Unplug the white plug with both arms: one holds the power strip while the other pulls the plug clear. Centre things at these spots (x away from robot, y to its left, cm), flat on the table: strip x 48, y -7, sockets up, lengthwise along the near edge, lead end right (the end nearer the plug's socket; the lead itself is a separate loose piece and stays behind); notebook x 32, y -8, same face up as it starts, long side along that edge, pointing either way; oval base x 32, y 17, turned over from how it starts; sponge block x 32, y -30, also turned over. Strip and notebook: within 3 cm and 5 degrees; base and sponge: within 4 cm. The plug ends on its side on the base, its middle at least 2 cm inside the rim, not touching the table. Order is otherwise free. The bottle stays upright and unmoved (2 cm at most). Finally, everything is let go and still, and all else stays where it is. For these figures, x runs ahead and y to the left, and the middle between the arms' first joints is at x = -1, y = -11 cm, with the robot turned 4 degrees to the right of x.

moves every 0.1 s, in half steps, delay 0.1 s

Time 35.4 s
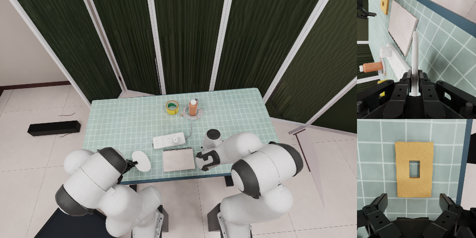C558 R541794360500600501508501400085e566642295 L427783347567557546453582466010e431643289

L502520498
L502540498
L502546498
L500534504
L494520504502500500526
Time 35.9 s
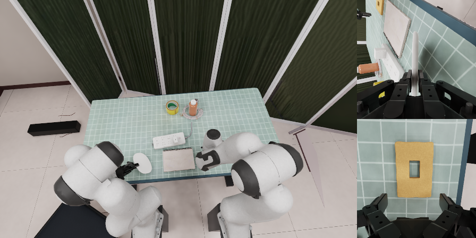C558 R541794360500600501508501400085e566642295 L428791346568557546454582466010e427645295

L492522497502500500526
L492526495500500500526
L490524495500500500516
L492522497500502500507
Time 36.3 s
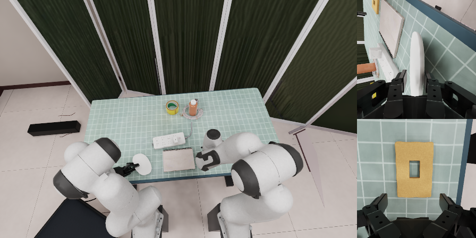C558 R541794360500600501508501400085e566642295 L426796345567557546453582466037e423648300

L490524495
L483516491
L473504484
L468492479
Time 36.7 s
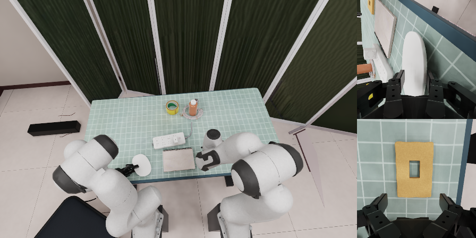C558 R541794360500600501508501400085e566642295 L423799344567558546453582466036e420650303

L470492477
L475466482
L477440482
L494450505509512507506
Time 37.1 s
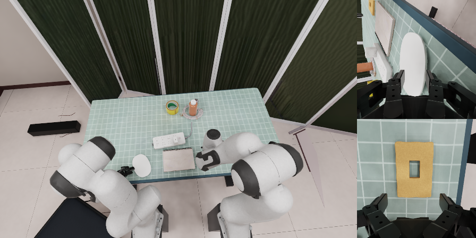C558 R541794360500600501508501400085e566642295 L417793340568557546453582467036e420649300

L512480523517526511506
L527510536517532513505
L519508542519530516500
L511498537521528516500
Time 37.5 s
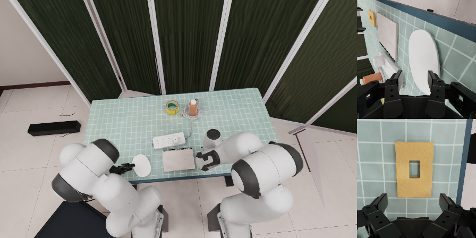C558 R541794360500600501508501400085e566642295 L420791346571559540440579489042e424647298

L515498533519530514500
L517502537519532516500
L517502537519530516500
L515502533519530516500
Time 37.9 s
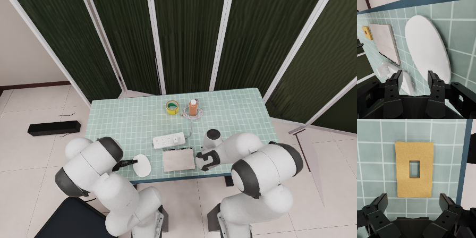C558 R541794360500600501508501400085e566642295 L424791353572561533433573512042e426647300

L515500533519530516500
L515502537519530516500
L517502537519530516500
L515502535519530514500
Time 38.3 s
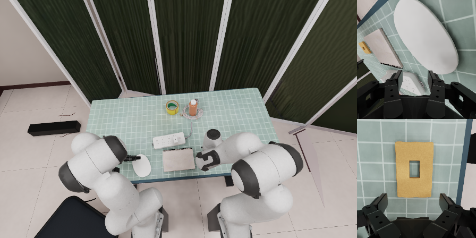C558 R541794360500600501508501400085e566642295 L427790361572564527431562538042e428647303

L515502533519530516500
L513502535519530516500
L515502535517530515500
L517502536517532515500
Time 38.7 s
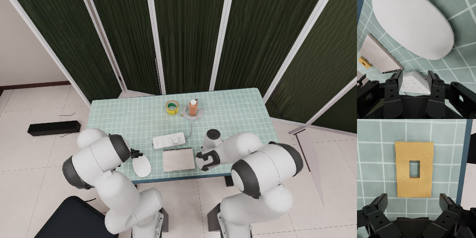C558 R541794360500600501508501400085e566642295 L431790369569569520437545563042e430648305

L513504535519532516500
L515506535519530516500
L513506535519530516500
L513508535519530516500
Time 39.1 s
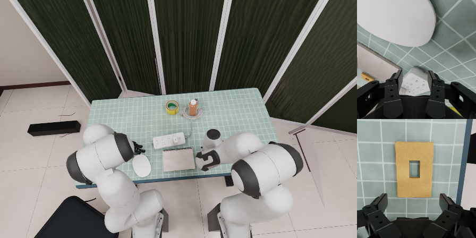C558 R541794360500600501508501400085e566642295 L434791376566574515448530580042e432649308

L515510535519530514500
L512514531517528513500
L510514527515524513500
L506510521511518511500
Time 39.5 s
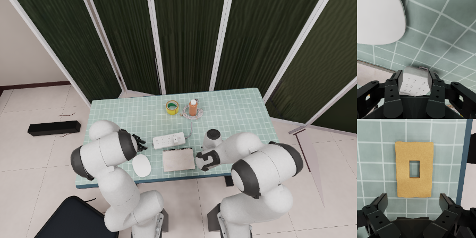C558 R541794360500600501508501400085e566642295 L437793383561578512464514592042e434650311

L503504510506510504500
L501504508506508504500
L501506510506510504500
L505508512505512506500
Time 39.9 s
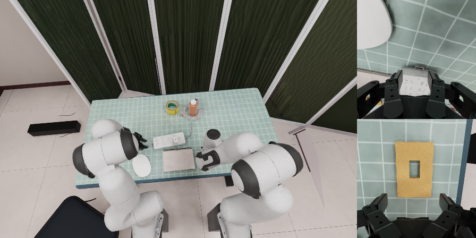C558 R541794360500600501508501400085e566642295 L438794386558581512472506596042e435651313

L505508512505512506500
L503508512507510507500
L501506508506508504500
L502504506
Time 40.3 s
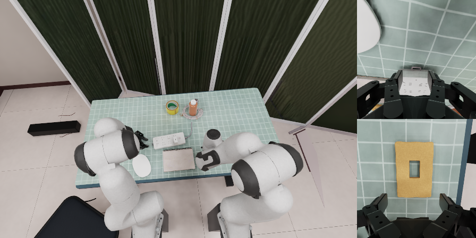C558 R541794360500600501508501400085e566642295 L440795388556582511479501598042e435651314

L500502504
hold
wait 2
L502522502
L506544502
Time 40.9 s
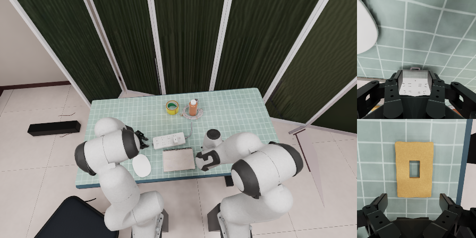C558 R541794360500600501508501400085e566642295 L440796388556582511480501598042e435653316

L522546506
L535528511
L545502518502506500500
L545498518502510500500
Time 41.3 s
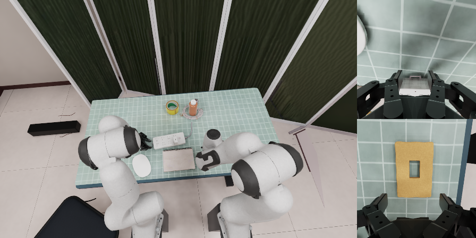C558 R541794360500600501508501400085e566642295 L445803389556582510481501598042e435656321

L543500518500510500500
L543502516498510500500
L539500515500510500500
L533500515500510500500
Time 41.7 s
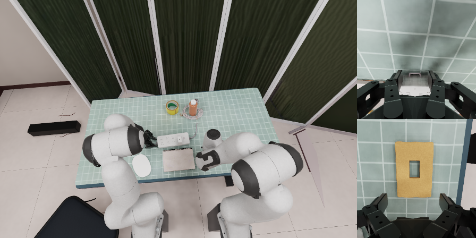C558 R541794360500600501508501400085e566642295 L454803392557582507488500599042e437656322

L515500507
L504502500
L494482498
L488464497
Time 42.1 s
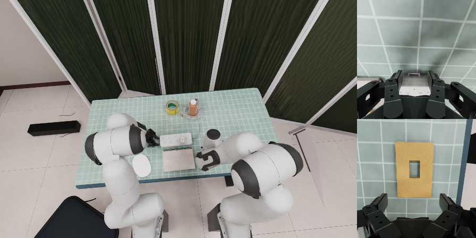C558 R541794360500600501508501400085e566642295 L457803394557582505491500600042e439656322

R478494520499500514487 L484442497
R459488541498498530487 L482438495
R443486556495498540490 L515466493498500500460
R446488552493498540500 L547492494498500502460
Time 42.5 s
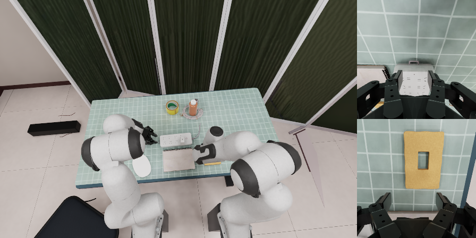C558 R534792367484599500509501400072e565643298 L455792394557582505491500600039e440652317

R448488552495498538500 L569508494500500502461
R450488550497498538500 L566504497502500502470
R448488550497498538500 L556498499500500500480
R448488550495498538500 L554498496500498500490
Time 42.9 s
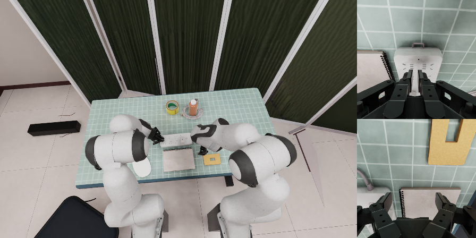C558 R523790377459591496510500400072e566645305 L469793393557582504492501600001e444651316

R471492534496498522500 L534500499
R476494528499498518500 L532502497
R472492524498498520500 L528500498
R463488533498500524500 L538498499
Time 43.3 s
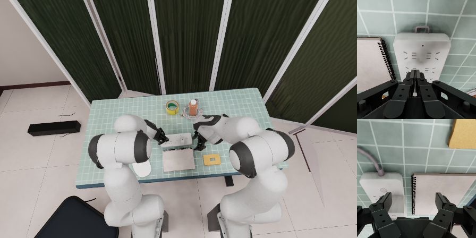C558 R516787383444583494511500401072e568648312 L477793393557582505491500600001e446651316

R486496525499500514500 L524500500
R487498513499500510500 L516500499
R483494513499500512500 L514500499
R482494519499498514500 L520500500
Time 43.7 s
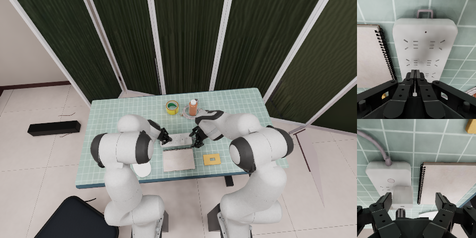C558 R513786387437577494510500401072e569650316 L481793392557582505491500600001e448651316

R491500517499498510500 L516502499
R489498511499500508500 L512502501
R487496511499500508500 L510502501
R487496511499500508500 L514500501
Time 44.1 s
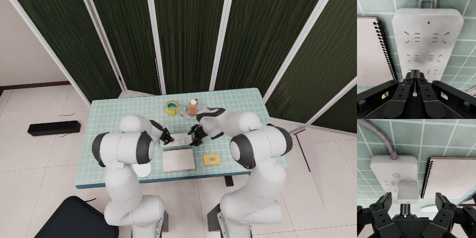C558 R511785389432573493511500401072e570652319 L484793392556582505491500600001e449651316

R491498513499500508500 L514500501
R495498508 L508500501
R498498504
hold
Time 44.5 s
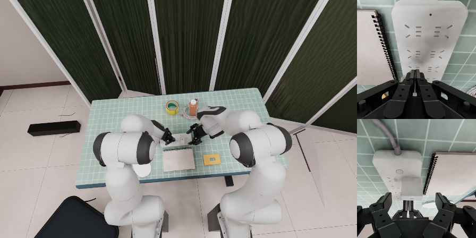C558 R510785391430571493511501401072e571653321 L486793392556582505491500600002e449652317

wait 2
R490510503500498502500 L496512502
R478518504 L494524504
R470530502 L496524504
R468532499 L500514504
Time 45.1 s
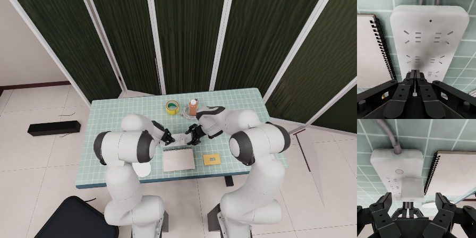C558 R506789391429570492512500401072e571655323 L485797393557582505491500600001e449653318

R474526498 L502508502
R480520500 L502510500
R486514501 L502510500
R488512501 L502510498
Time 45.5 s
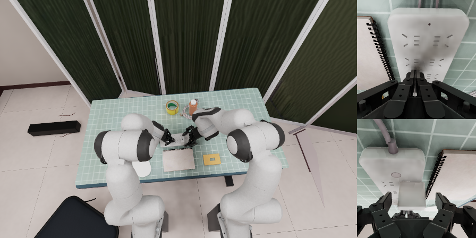C558 R502793391429570492512500401072e569658327 L485797393557582505491500600001e449653319

R490508501 L500510498
R494506502 L500510498
R498502500500500500460 L500510498
R500502500500498500460 L500510498
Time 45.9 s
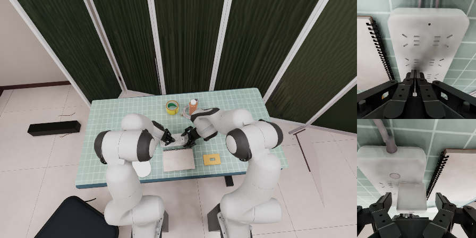C558 R500794391429570492512500401070e569659328 L485797393557582505490500600001e449653319

R500500502500498498460 L500510498
R500500502500500500460 L500510498
R500500500498500500460 L500510498
R500502494498500500460 L500510498
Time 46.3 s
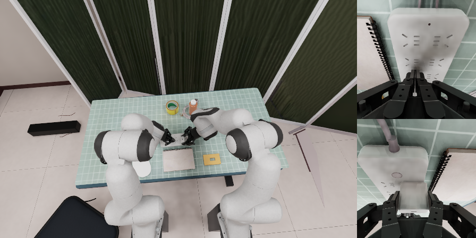C558 R500794391430571492512501401044e569659328 L485797393557582505490500600001e449653319

R500494496500498500460 L500510498
R500486496500500498460 L500510498
R500476496 L500510498
R500470496 L500510498
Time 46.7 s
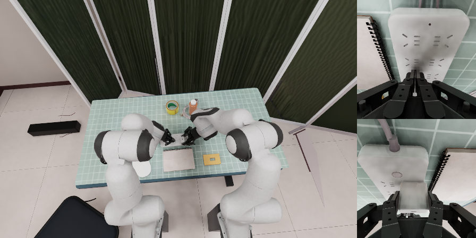C558 R501793390430571492512500401044e569657326 L485797393557582505491500600001e449653320

R498444502 L498510500
R500430502 L498510500
R502446502 L498510500
R504478502532466505490 L498510500
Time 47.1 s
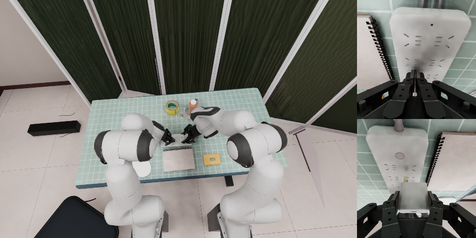C558 R500783391430571492512501401044e568653321 L485797393557582505491500600001e449653320

R502504502565432509490 L498510500
R502502506571428512490 L482484499
R501494508571432512490 L466460497
R500494504548454506490 L466454497
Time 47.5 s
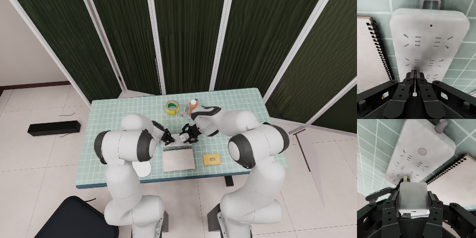C558 R500782390430570491556547432044e569653320 L482794393556583506490500600001e448652318

R502498504552452506490 L460460495498500498540
R502498506569432510490 L450476496498500500540
R500496506575426512490 L432482500498500500540
R502498504546454508490 L456486498500500500540
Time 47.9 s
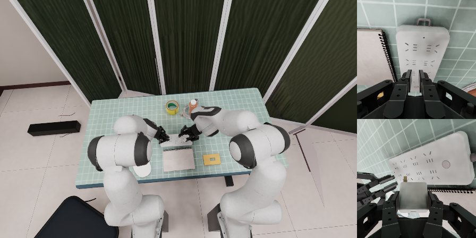C558 R500782390430570490571569488044e570652320 L472788393557582506489500599022e446649313

R502498506548454506490 L462496499500502500540
R500496506569432510490 L454498500500502502540
R500496506575428512490 L425494506498500500540
R504498504546456508490 L452494502498502498535
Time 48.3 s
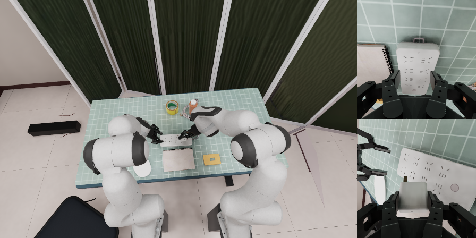C558 R500782390430570490559565547044e571653320 L461787394556583506489500599059e444649312

R504500504548454506490 L462496501498502500526
R500496506569432510490 L456498502500502502517
R475498492549446510490 L427494504500500500507
R456504478521468508490 L421492504
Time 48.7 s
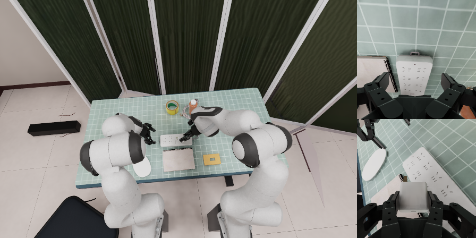C558 R499782389430570489530543585044e572653321 L450786395556582506489500599085e440649312

R438504469512474505490 L431492504
R440500473512474505490 L437488505
R446502476512474505490 L438482501
R446504476511474507490 L434478497
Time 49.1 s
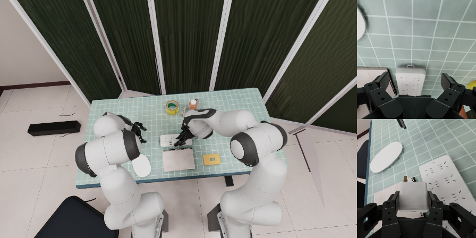C558 R487783381430569480510537592044e570655324 L436784396557582506489500599085e436650313

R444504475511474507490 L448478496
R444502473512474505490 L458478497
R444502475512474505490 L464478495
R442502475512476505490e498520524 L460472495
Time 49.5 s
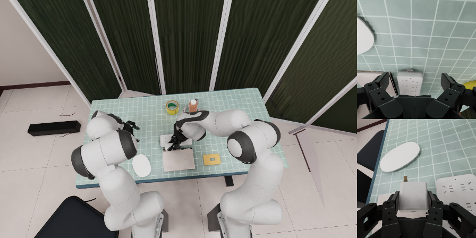C558 R475784373432568471489529595044e568658328 L426780396557582506489500599085e433650311

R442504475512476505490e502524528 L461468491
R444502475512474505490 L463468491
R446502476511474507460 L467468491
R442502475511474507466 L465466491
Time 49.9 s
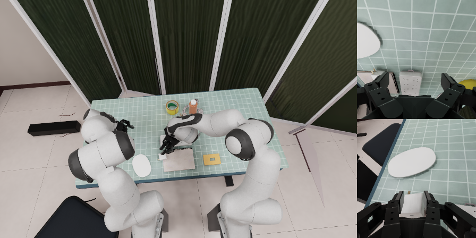C558 R463786367436568464469521593025e565662332 L418774395557582506489500599085e432649309

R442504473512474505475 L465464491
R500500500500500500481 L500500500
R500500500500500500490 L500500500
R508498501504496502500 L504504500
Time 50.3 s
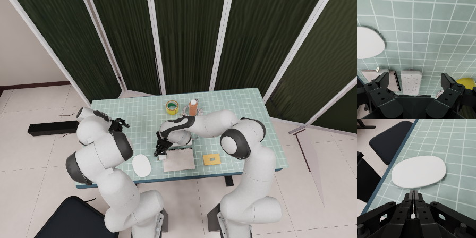C558 R458787363438568460461518590001e562665334 L414770394557582506490500599085e431649308

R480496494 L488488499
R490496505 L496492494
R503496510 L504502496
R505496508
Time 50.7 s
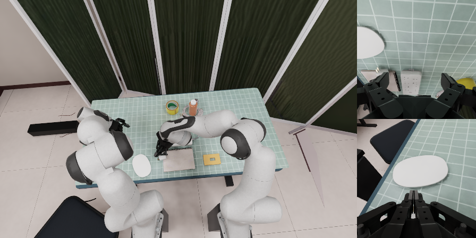C558 R458787362439568460460517590001e562664333 L414770394557582506490500599085e431649308

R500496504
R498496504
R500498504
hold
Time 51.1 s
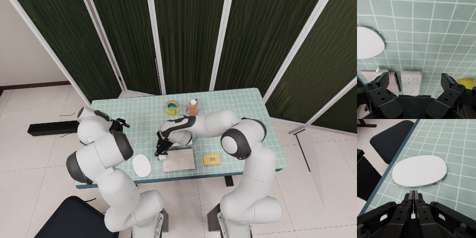C558 R457787363439568460459516590001e562664333 L414770394557582506490500599085e431649308

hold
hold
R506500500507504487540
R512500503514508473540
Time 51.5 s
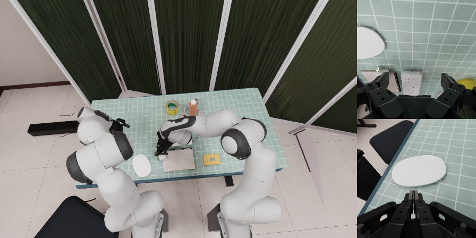C558 R458787363440570461461517591004e561663331 L414770394557582506490500599085e431649308

R512498501519510463540
R508498501517510463540
R515506507517510465540
R519506510517510465540
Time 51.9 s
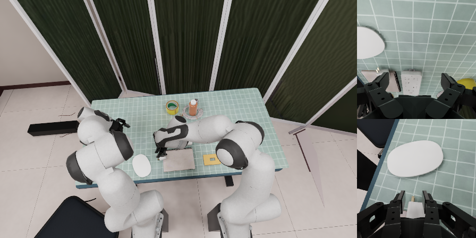C558 R461786364458587475472513595037e553656321 L414770394557582506490500599085e431649308

R515502507517510465540
R514498505519510463539
R515500507519510465531
R517500507517510465523
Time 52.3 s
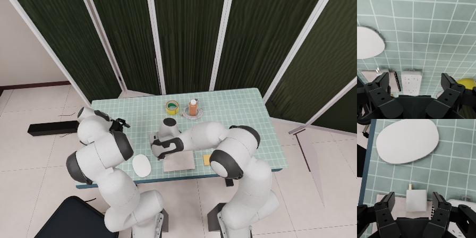C558 R463786364476596488480508598066e548654314 L414770394557582506490500599085e431649308

R515500509517510465515
R513498511517510463506
R505498506512506479500
R500500504504502494500
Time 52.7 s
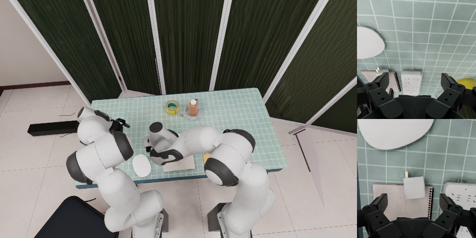C558 R466786365501600500488500599085e543653309 L414770394557582506490500599085e431649308

R502504506
R502502502
R496500498
hold
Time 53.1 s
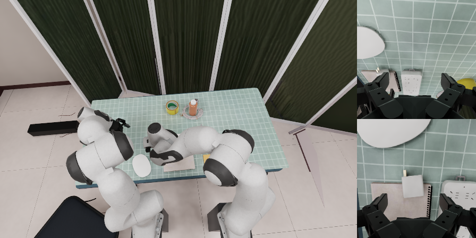C558 R467786366500600500488500599085e542653309 L414770394557582506490500599085e431649308

hold
hold
hold
R500520500500492500487
R498542502500486500487
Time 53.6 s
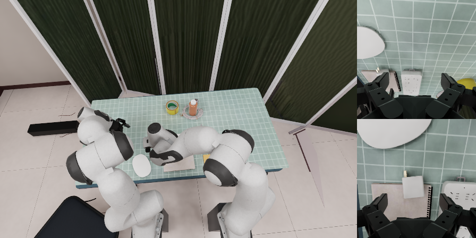C558 R466787366500600500486500599082e541654310 L414770394557582506490500599085e431649308

R500554502500484500490
R500550504500484500500
R500532504500490500500
R498526502
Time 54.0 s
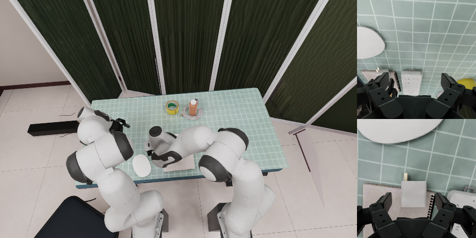C558 R467797366500600500476500597072e538658314 L414770394557582506490500599085e431649308

R498522502
R500518502
R500510502
R500506502
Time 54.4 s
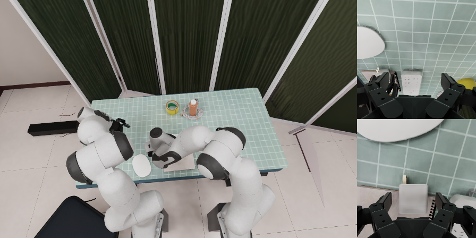C558 R467800366500600500476500597072e537660315 L414770394557582506490500599085e431649308

R500502502502500498460
R500502502502500498460
R498500500500500500460
R498500500500500500460
